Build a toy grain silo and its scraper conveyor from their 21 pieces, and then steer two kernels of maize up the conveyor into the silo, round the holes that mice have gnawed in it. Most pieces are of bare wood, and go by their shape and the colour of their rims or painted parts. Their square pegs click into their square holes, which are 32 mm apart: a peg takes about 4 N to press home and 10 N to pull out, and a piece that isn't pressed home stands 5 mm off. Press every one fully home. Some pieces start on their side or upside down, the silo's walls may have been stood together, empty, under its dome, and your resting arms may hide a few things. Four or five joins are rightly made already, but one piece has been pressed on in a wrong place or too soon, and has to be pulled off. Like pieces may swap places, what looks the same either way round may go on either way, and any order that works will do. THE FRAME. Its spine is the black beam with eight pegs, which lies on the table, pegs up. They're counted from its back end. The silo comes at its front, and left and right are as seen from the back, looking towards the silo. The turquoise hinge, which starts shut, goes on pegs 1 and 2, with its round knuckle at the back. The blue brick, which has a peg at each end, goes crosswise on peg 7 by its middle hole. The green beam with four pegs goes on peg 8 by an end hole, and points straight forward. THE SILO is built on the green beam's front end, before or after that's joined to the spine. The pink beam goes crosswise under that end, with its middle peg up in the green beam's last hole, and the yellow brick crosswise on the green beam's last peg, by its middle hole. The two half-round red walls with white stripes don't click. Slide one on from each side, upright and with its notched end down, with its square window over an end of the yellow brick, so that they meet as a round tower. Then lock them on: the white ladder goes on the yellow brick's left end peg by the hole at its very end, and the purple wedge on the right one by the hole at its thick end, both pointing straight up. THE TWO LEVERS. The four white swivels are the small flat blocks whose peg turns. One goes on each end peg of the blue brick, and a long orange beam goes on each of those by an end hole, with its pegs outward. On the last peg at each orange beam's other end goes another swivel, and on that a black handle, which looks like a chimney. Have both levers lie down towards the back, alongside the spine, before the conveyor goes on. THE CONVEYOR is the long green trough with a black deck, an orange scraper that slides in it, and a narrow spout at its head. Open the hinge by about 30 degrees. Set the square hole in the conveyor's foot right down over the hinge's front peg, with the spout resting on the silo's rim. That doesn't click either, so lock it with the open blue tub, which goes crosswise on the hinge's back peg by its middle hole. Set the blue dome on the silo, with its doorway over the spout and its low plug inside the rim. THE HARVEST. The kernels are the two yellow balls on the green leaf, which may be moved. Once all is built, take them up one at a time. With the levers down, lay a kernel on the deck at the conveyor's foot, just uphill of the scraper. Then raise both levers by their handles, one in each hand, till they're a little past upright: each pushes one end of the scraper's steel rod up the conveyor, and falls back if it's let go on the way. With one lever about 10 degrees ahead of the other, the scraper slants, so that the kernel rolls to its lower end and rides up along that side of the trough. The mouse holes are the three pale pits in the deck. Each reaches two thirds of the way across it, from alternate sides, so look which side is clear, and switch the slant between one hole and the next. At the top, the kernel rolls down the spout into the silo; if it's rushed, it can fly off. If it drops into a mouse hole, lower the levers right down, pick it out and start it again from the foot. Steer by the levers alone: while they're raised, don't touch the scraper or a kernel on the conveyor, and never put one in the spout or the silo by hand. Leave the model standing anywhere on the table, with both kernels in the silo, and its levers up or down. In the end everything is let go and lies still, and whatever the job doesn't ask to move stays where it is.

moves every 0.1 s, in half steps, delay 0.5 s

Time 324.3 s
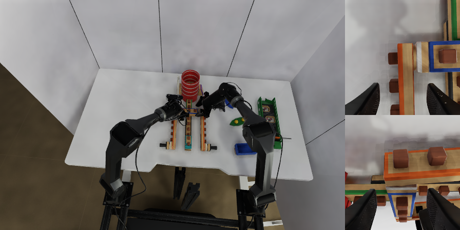C560 R539730393451587504495501400054 L507734383502594534600500492045

R500504494 L538462415485620509500
R500504494 L540470415488624505500
R498504496 L540474415492626501500
R500504498 L542484417496624496500
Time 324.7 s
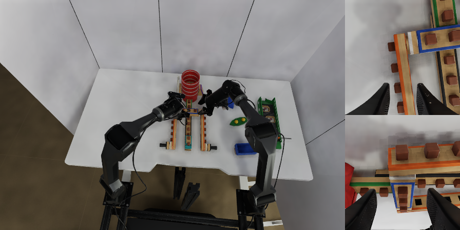C560 R540729393451587504495501400054 L509724375507596527592504462028

L544494419497622492500
L537516433497594492500
L530534448498568494500
L520528471496534496500
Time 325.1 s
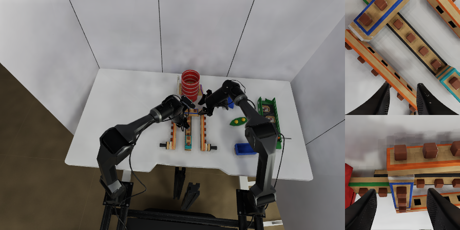C560 R540729393451587503495501400054 L514720365517598514555503417028

L515516485498516496500
L510508493496504498500
L508508493
L506506494
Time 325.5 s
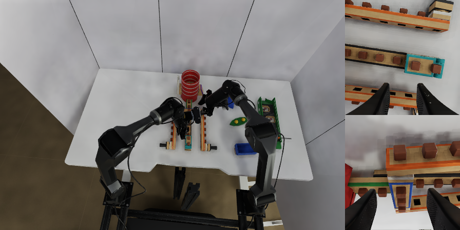C560 R540729392451587503495500400054 L520722354525597501499501400028

L506506494
L506506494
L504504496
hold
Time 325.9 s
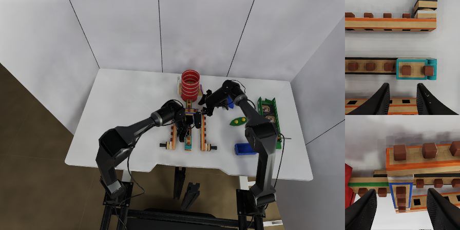C560 R540729392451587503495500400054 L520723354525597501496502400028

hold
hold
hold
L504516500
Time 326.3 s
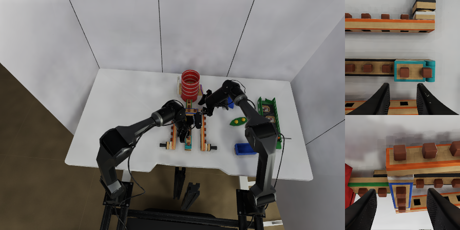C560 R540729392451587503495500400054 L521724353526597499496500400028

L510532499
L514544499498500498500
L514550499
L512542501
L508534501
L506520502
L502510500
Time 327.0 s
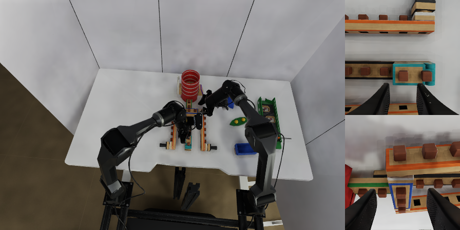C560 R540729392451587503495500400054 L523728353526597498495499400028

L500504500
hold
L500502500500500500472
L500502500500500500472
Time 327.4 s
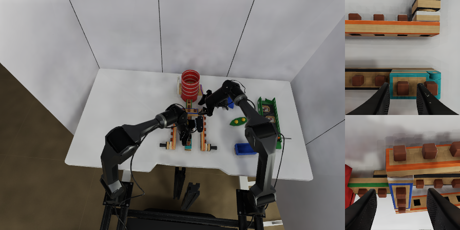C560 R540729392451587503495500400054 L524733353526596497495498400028

L500502500500500500486
L500502500500500500488
L498502500500500500488
L500502500500500500488
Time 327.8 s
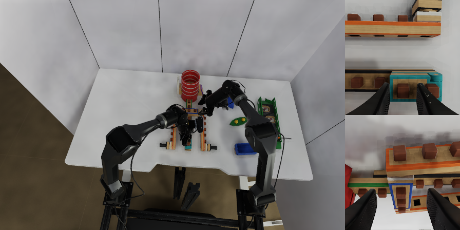C560 R540729392451587503495500400054 L524733353526596497495498400013

L500498498510500499490
L500496498520500499490
L500492496530500500490
L500490494534500500490
L500490494536500499490
L500490494536500499490
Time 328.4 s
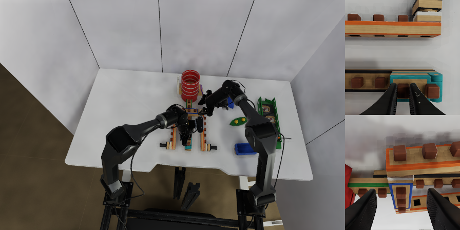C560 R540729392451587503495500400054 L524733353527596498496499400012

L500490494536500499490
L500490494536500499490
L499492492536500499490
L499492492536500499490
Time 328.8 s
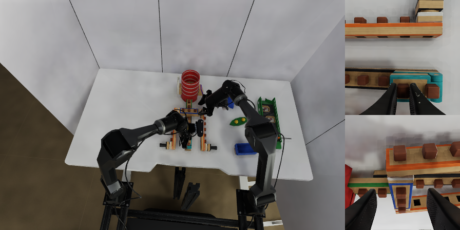C560 R540729392451587503495500400054 L524731352528595517496519402012

L499492492534500498490
L500494494530500498490
L500496496520500499490
L500498500510500501490
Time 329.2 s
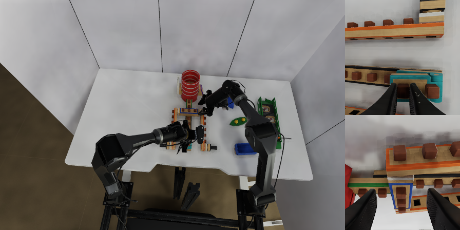C560 R540729392451587503495500400054 L524730351528590533496535406012

L500500502504500502515
L500500502502500500515
L500500502502500500512
L500498504
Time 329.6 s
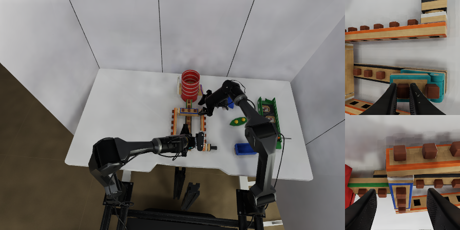C560 R540729392451587503495500400054 L524729349529583547496550414012

L500496504
L502496504
L495480492
L489466483
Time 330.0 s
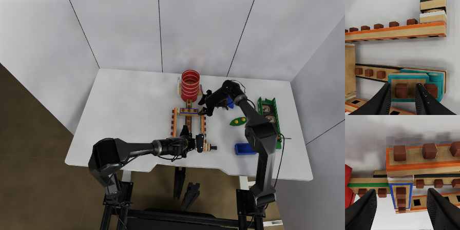C560 R540729392451587503495500400054 L524729349529583547496551414026

L482452475
L476442472
L481458479
L487472489
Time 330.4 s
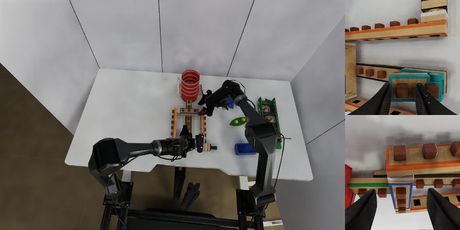C560 R540729392451587503495500400054 L524729349529583548496551414026

L494482496
L496484500
L496484500
L496486500
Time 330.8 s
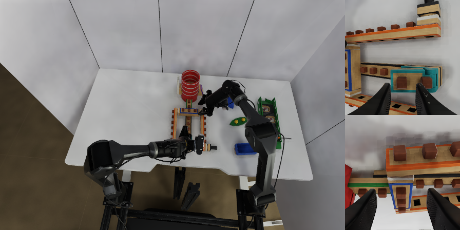C560 R540729392451587503495500400054 L522723345529583548495552415026

L496488500
L498494500
hold
hold
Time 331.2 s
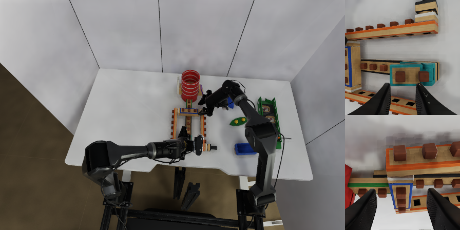C560 R540729392451587503495500400054 L522722345529583548494552415026

hold
R524490500506494498540
R546480503512486493540
R601472505527468482531
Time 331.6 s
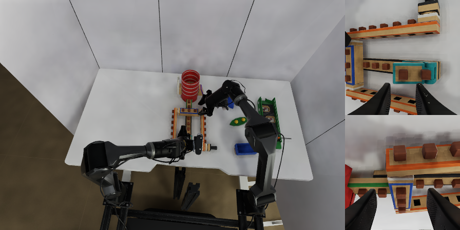C560 R540729392451587503495500400054 L521721344529582548496552415026

R643464508542450475511
R670464500550436466500
R682468493549428460500
R681476477545422457500
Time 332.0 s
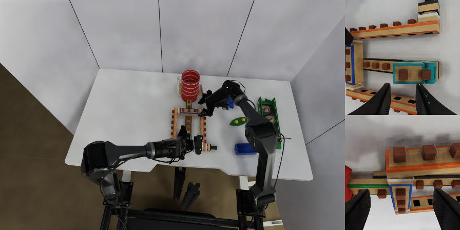C560 R542729392451587502497501400088 L521721344529582548496552415026

R680480467539418453500
R677484456533414452500
R677484452527412450500
R676490444519408451500
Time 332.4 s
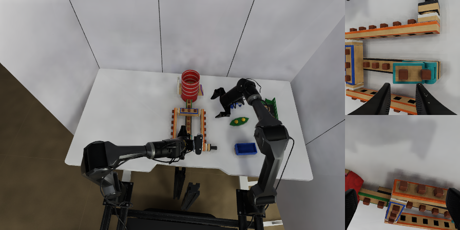C560 R567725392463593510528521406098 L521721344529582548496552415026

R674494438513406451500
R667514448503408456500
R662530463497412458500
R616546492496438470500
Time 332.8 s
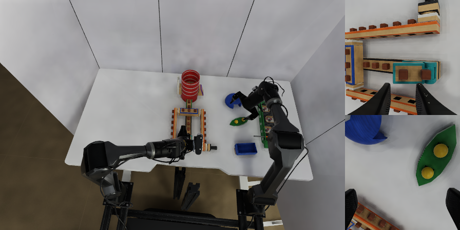C560 R595723385480597513571523434098 L521721344529582548496552415026

R571560513497462482500
R533542518501484492500
R515520517504492496500
R507502514506496498500
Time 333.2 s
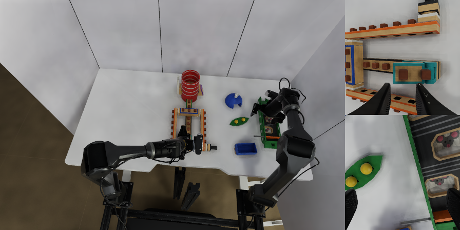C560 R622725374496600509597506478098 L521721344529582548496552415026

R505496512506498498500
R505496512506498498500
R507496512506498498500
R505496510
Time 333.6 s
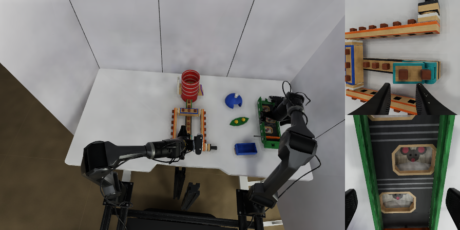C560 R630733374501600506600499493098 L521721344529582548496552415026

R505496508
R502498504
R502498504
hold
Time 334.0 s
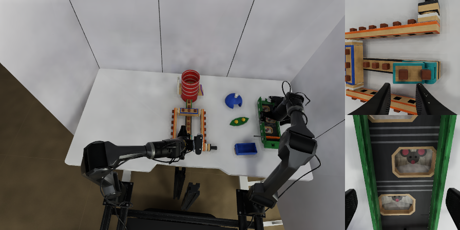C560 R630733375501600507600499494098 L521721344529582548496552415026

hold
hold
hold
hold
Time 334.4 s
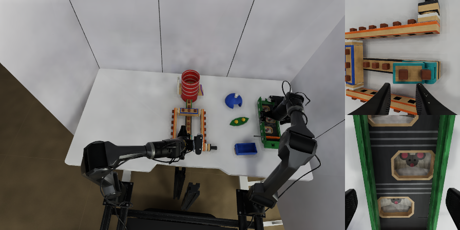C560 R631733375502600508600499494098 L521721344529582548496552415026

R500516500 L488480495500498500500
R502532502 L475462490500494500500
R502546502 L429448495496488502500
R500552498 L392446500490484505500
R500544496 L374500483484504523500
R500536496 L371560461479528544500
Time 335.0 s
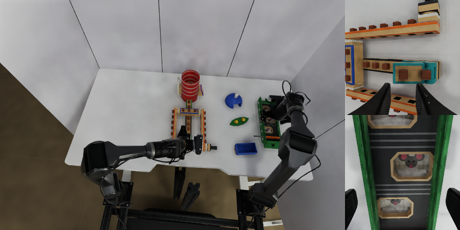C560 R631733376502600509600498494098 L521720344529582549496552415026

R498522494 L408598440482564555500
R498514494 L443604430484590557500
R498508494 L489556455499606544500
R498508494 L521510483510614527500
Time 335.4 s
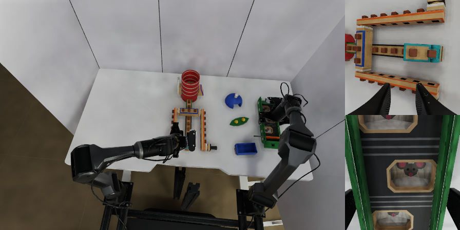C560 R632740377502600509600498494098 L508711344526584548502549413026

R497508492498500500460 L544452525531614514500
R497506492498500500460 L556412554548610505500
R498504494498500500460 L548426559563594518500
R498504494498500500460 L536460550572578531500
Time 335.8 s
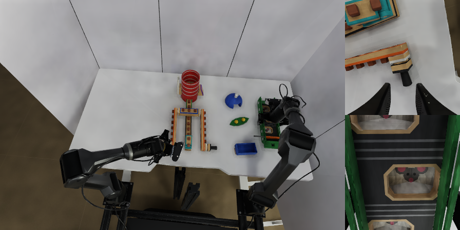C560 R632742377502600509600498494098 L495724335515594531453534419026

R498504494498500500460 L553502514561554548500
R498504494498500500460 L579530484546538559500
R498504496 L594548461526520560500
R498504496 L589550452514510559500
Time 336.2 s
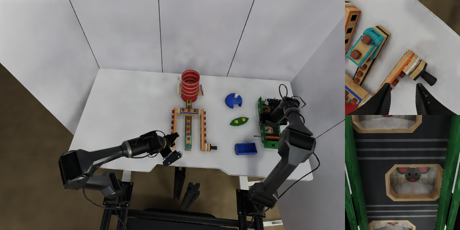C560 R632742377502600509600498494080 L503715340529589536415541467026

R498484496 L562554474507504544500
R498462496 L536560493504502530500
R470426500500498498490 L512544505501502518500
R443390510504498494490 L502526506503502512500
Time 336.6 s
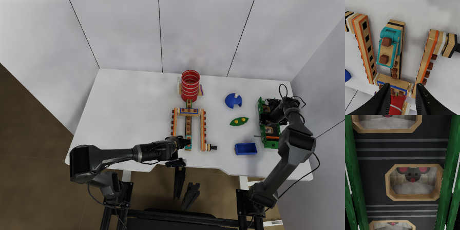C560 R632742377502600509600498494080 L515716339519583553402521502026

R401370521511498489490 L500510506502502506500
R370368529519498487490 L498508506502502506500
R349384523523498486490 L498508506502502506500
R343396517525498488490 L498508506502502506500
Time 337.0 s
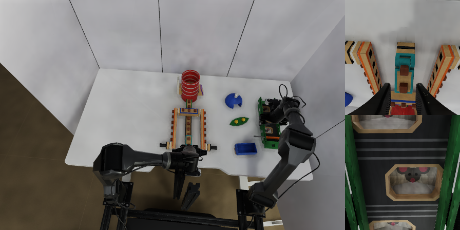C560 R630739375502600506600498494080 L524724335504584554400503504026

R340408509527500490490 L498506506
R338418503528502492490 L498504504
R336426499528502496490
R335432497530502500490
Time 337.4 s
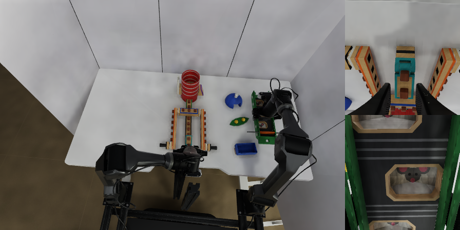C560 R612725378508599512600492497080 L524724335504584554400503503026

R333434498532502504490
R331436496533504508490
R329444492533504512490
R329456488529504514490
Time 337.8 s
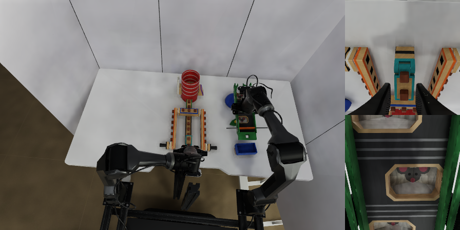C560 R581715378514596524599486498080 L524725336503584555400501504026

R333476486527502516490
R335488486525502516490
R373502497521500515490
R409508510517500515490
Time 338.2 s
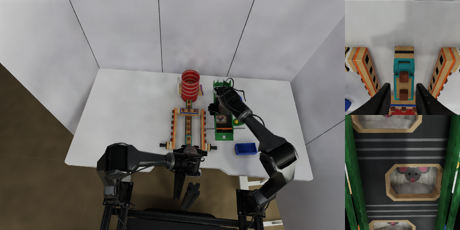C560 R553709375512592538599489496080 L524725336503584555400500504026

R449504522513500511490
R476496526511502509490
R485486521511502507490
R489478517509500507490
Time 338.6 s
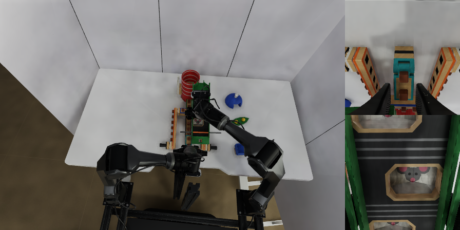C560 R530713371508589546600493496080 L524725336503584555400500504026

R491476515508500505490
R493476513506500506490
R493476511506500506490
R493476511506500506490
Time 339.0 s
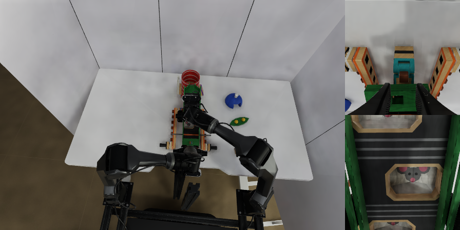C560 R526716373506588547600495496080 L524725336503584555400500504026

R493476511506500506490
R495480508506500506490
R496484506
R498490502
R500492500
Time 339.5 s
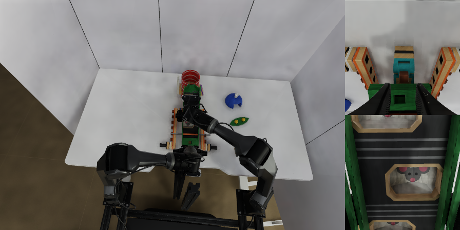C560 R526716373506587548600495496080 L524725336503584555400500504026

R500494500
R500496500
hold
hold
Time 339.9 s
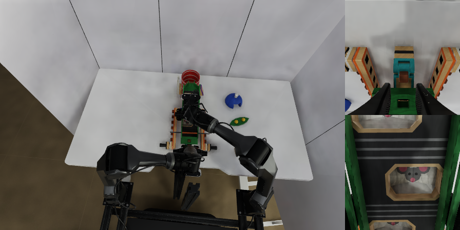C560 R525715374504586550600497496080 L524725336503584555400500504026

hold
L501514510
L501530520
L502540526
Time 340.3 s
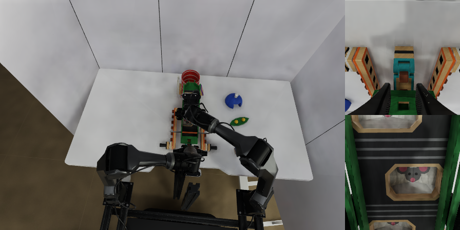C560 R525714374504586550600498496080 L524725336502584555400500504026

L504544526502502500500
L506536522
L507528516
L507518510
L504510504
L504506500
L502504500
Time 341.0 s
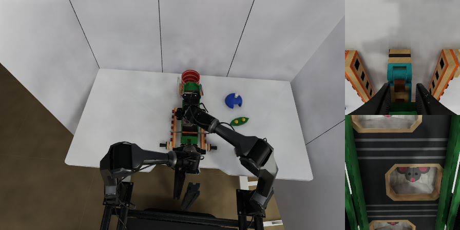C560 R525714374504586550600498496080 L523732340500583556400498504026

L502504500498500498474
L504504498498500498474
L502502500498500498487
L502502498498500498488
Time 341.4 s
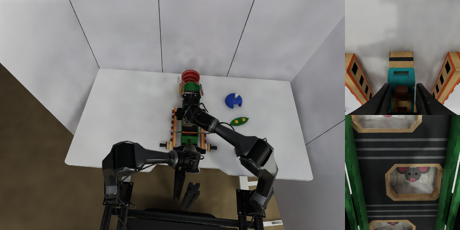C560 R525714374504586550600498496080 L523733342501583556400498504026

L500502498500500498488
L500502498500500498488
hold
hold
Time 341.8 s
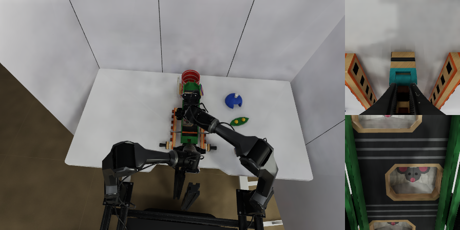C560 R525714374504586550600498496080 L523733342501583556400499504012

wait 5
R501502508
R501502514502502498490
R501502514
R501508508
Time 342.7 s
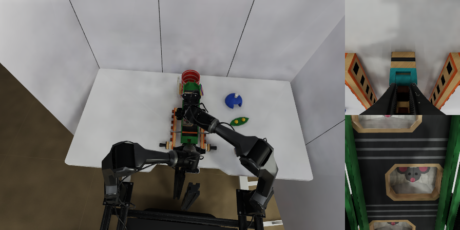C560 R525713375504586551600498495080 L523733342502583556400499504012

R502514502
R502516500
R502516500
R502514500
R502512500
R502506500
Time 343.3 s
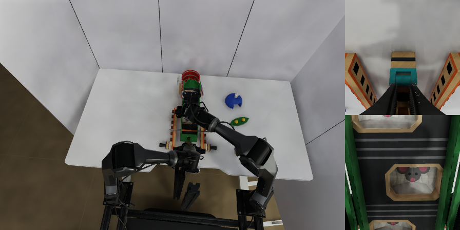C560 R525712376504585552600499495080 L523733342502583556400499504012

hold
hold
hold
hold
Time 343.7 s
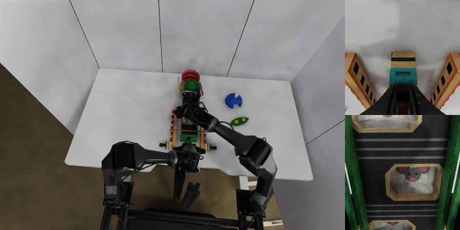C560 R525714376504586552600498495080 L523733342502583556400499504012

R502504500
R502508500
R500512502
R500514504
R500516504
R498516506
R498516506
R497516508
R497516508
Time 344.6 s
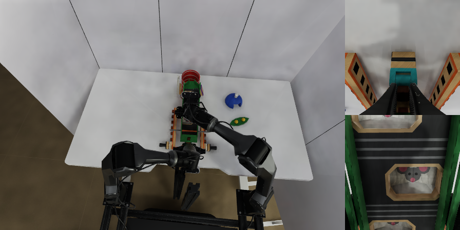C560 R525714377505586551600497494080 L523733342502583556400499504012

R498516506
R498516506
R498514506
R499514508
R499514508
R498512506
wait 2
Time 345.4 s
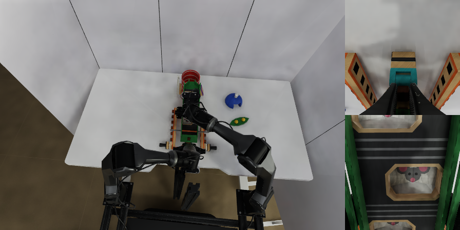C560 R525715377506586551600497494080 L523733342502583556400499504012

hold
R500500498500498500520 L500500500500500502515
R500500500500498500520 L500500500500500502515
R500500500500500500517 L500500500500500500512
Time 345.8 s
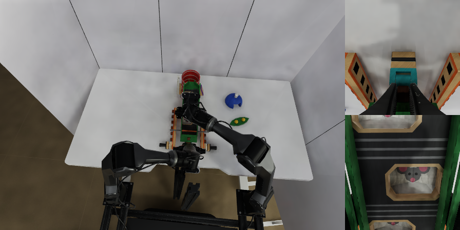C560 R525717378505586551600497494080 L523733342502583556400500504012

R502500496 L502494502
R502500494 L504492502
R502500494 L502492502
R502500494 L502492502
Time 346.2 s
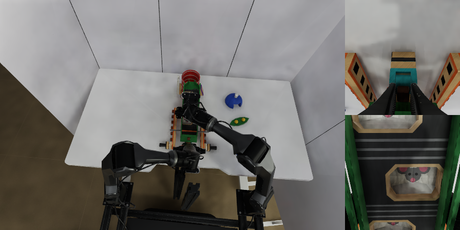C560 R525717379504585552600498495097 L523734342501583555400498504025

R502500496 L502492502
R502500496 L502492502
R501484488 L501478492
R500468478 L501462480
R498452470 L502450470
R492440467 L497444462
R501436462 L496460472
R513436459500500506500 L495476484
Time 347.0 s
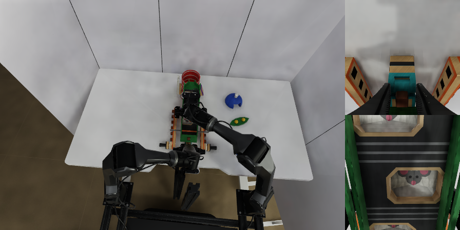C560 R526717378505585552600497495098 L523734341501583555400499504026

R565452457493518513477 L495490492
R613470454487534517477 L496494496
R651508455477554520487 L498494496
R669536458471570522500 L498494496
